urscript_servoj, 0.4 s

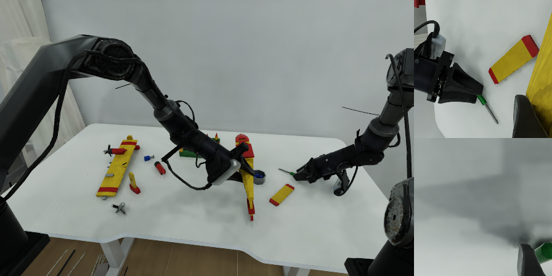R joints -22 147 -72 80 41 28, 419 -312 16, 36 55 -76, -84 54 -1, 29. L joints -39 138 -75 76 -36 51, 301 -120 98, 3 -79 -61, -5 61 -79, 30. Camera -175 -57 511, 85 9 -52, 11 -99 0
servoj([-0.3854, 2.5697, -1.2530, 1.3997, 0.7226, 0.4897]) # right
rq_move(182) # right
servoj([-0.6745, 2.4000, -1.3148, 1.3262, -0.6239, 0.8856]) # left
rq_move(178) # left

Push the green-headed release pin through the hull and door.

servoj([-0.3751, 2.5716, -1.2606, 1.4128, 0.7229, 0.4792]) # right
rq_move(188) # right
rq_move(255) # left
